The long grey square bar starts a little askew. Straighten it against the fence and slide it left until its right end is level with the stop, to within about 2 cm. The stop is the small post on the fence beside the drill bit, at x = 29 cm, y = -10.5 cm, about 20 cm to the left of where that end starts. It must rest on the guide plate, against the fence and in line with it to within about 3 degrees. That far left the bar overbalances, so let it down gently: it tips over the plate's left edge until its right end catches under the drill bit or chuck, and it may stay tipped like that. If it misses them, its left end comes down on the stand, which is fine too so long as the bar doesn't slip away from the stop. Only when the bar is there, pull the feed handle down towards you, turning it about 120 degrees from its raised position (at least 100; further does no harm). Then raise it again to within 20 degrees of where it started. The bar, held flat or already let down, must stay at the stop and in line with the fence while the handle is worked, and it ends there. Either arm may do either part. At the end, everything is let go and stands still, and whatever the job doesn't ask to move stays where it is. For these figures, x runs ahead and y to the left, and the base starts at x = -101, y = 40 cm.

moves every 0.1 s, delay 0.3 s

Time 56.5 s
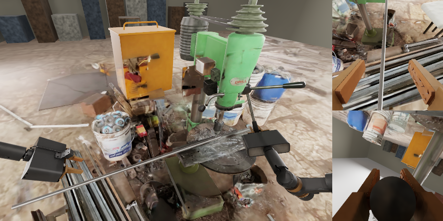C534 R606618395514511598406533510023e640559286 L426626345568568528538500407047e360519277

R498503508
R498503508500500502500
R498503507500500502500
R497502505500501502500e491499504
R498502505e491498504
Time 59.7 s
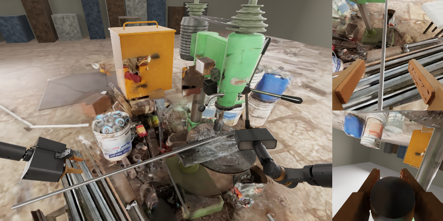C534 R603624405515514598403522511022e628562289 L426626345568568528538500407047e360519277

R504494488500499496500
R504494488500499496500
R503495491499499497500
R503495491499499497500
R504492490500500495500
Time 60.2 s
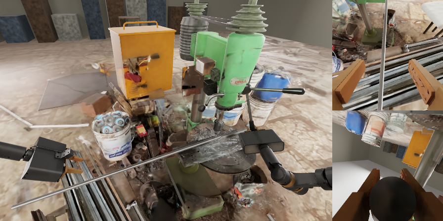C534 R605620399514512598405528510023e634557288 L426626345568568528538500407047e360519277

R504492490500500495500
R504492490500499495500
R504492489500499495500
R504492490500500495500
R503492490500499495500
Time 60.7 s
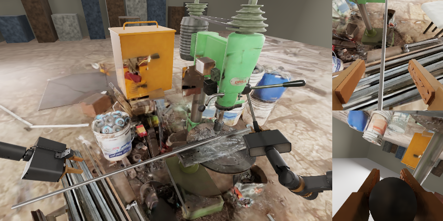C534 R607617394514512598407534509023e638553287 L426626345568568528538500407047e360519277

R502494493499499496500
R503493494499500496500
R503490492500499494500
R503490491500499493500
R503490491499500493500
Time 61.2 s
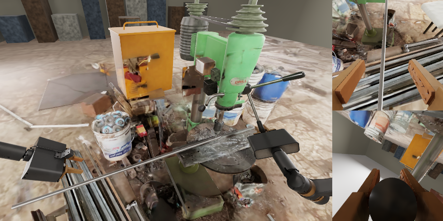C534 R609612389514511598410543508023e642548286 L426626345568568528538500407047e360519277

R503489492499499494500
R503490493500499494500
R503490493500500493500
R503489493499499492500
R503488494499499492500
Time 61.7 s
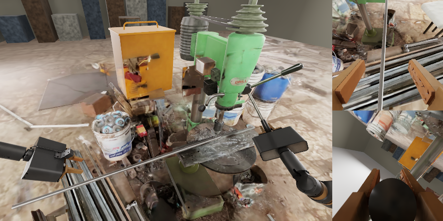C534 R610607384514510599415553507023e645542285 L426626345568568528538500407047e360519277

R502488494500499492500
R502491495500499493500
R502491495499499492500
R502488495499499491500
R503486495499499490500
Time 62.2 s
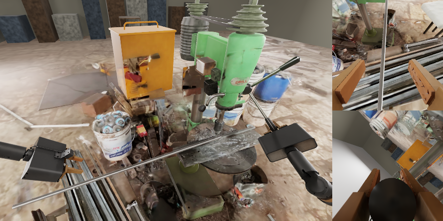C535 R610604374514509599423564505022e645539277 L425628339568568528538500407047e358521271

R503488495499500491500
R503489496499500490500
R502488496499499489500
R502486496499499488500
R502491498499499492500
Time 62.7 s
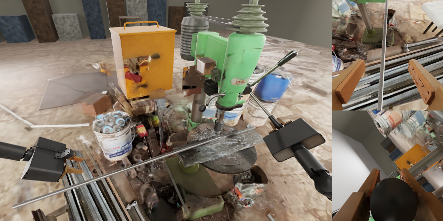C535 R611598371514508599434575503022e646534275 L425628339568568528538500407047e358521271

R502492498499499492500
R502488497499499488500
R502487498499499488500
R502487498499499487500
R502486498499499485500
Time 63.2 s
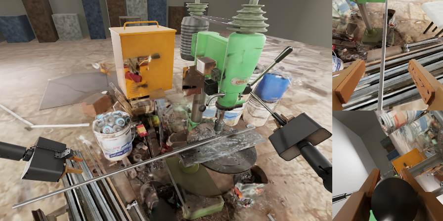C535 R612592369514508599449586500022e646528274 L425628339568568528538500407047e358521271

R502488499499500488500
R502489499499500488500
R501487500498499485500e501489495
R501489500499499488500e502491495
R502489500499499488500
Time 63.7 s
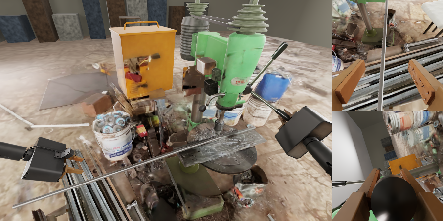C535 R612587368514507599468595498022e645521273 L425628339568568528538500407047e358521271

R502486500498499485500
R502489500499500489500
R502489501499500489500
R501487502499499485500
R501488502499499488500
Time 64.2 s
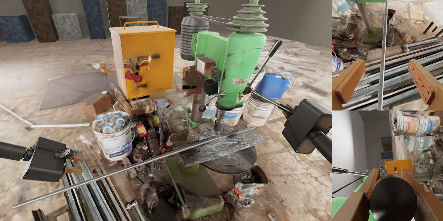C535 R613580368513506599493600495023e644515271 L425628339568568528538500407047e358521271

R501489501499499488500
R501487502499499485500
R501489502499500489500
R500489502499498489500
R500487503499497485500
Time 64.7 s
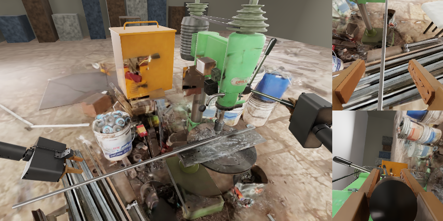C535 R613574369513505599516598493022e642509269 L425628339568568528538500407047e358521271

R501489503499498488500
R500489503499498489500
R500487504499497486500
R500489504500498489500
R500489504500498489500
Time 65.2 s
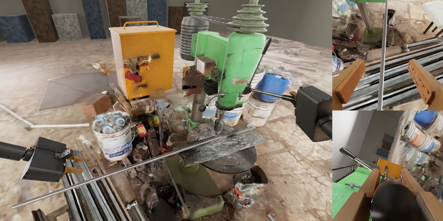C535 R614569370511504599535593492022e640503267 L425628339568568528538500407047e358521271

R500488505499497486500
R500488505500498488500
R500488505500498489500
R500488506500497488500e500493495
R499487506500497487500e500493495
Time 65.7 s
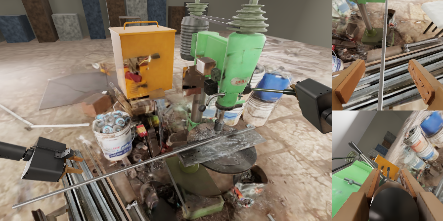C535 R614563373507504600557582493022e637497265 L425628339568568528538500407047e358521271

R499488507500497489500
R499488507501497490500
R499487507501498490500
R499490506500498492500
R499490507501498492500
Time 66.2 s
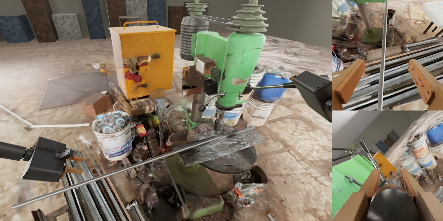C535 R613557376503503600572569496022e636494262 L425628339568568528538500407047e358521271

R499490508501497491500
R498490509501497491500
R499489509501498492500
R499492507500498494500
R500496503500499497500
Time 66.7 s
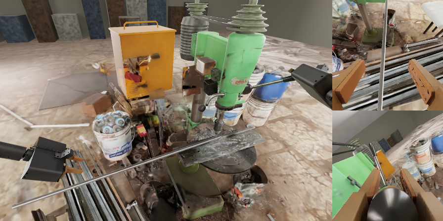C535 R612551380498501600582558501022e634491261 L425628339568568528538500407047e358521271

hold
hold
hold
R501500500500500499529
R500501500500500499529
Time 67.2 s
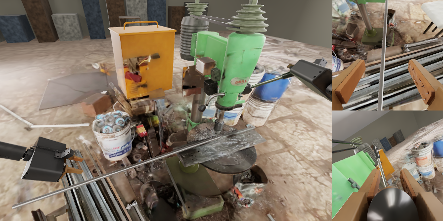C534 R613545389495500600586551504022e634487268 L426626345568568528538500407047e360519277

R500500500500500501520
R500500500500500501509
hold
hold
hold
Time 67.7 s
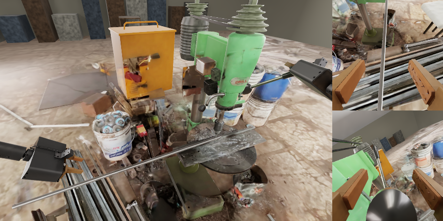C534 R613545389495500600587549504050e634487268 L426626345568568528538500407047e360519277

hold
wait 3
R503502492e503498497
R509507473e511495489
R513510454e520492481
R514511444e524491476
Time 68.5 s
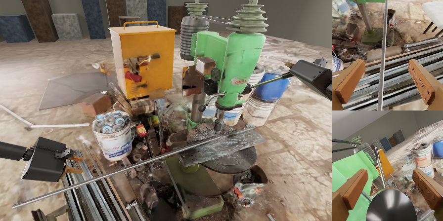C534 R613545389495500600587550504050e635487267 L426626345568568528538500407047e360519277

R510508448e522493477
R506504464499501502500e515495484
R503501486e506498493
R501501498
hold
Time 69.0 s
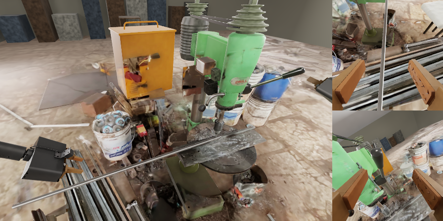C535 R617552360495500600587550504050e642486252 L425628339568568528538500407047e358521271

hold
hold
hold
hold
hold
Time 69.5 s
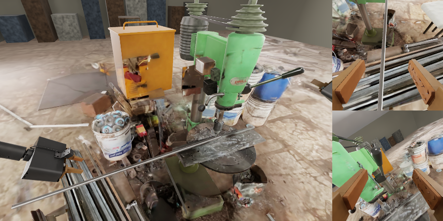C534 R619550363495501600586551503050e645483257 L426626345568568528538500407047e360519277

hold
hold
hold
hold
hold
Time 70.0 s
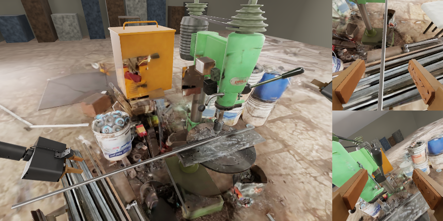C534 R619550363495501600586551503050e645483257 L426626345568568528538500407047e360519277

hold
hold
hold
hold
hold
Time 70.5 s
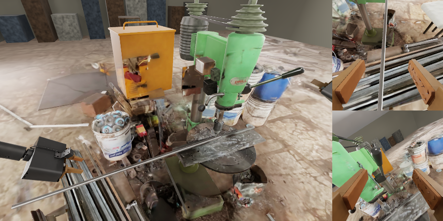C534 R619550363495501600586551503050e645483257 L426626345568568528538500407047e360519277

done
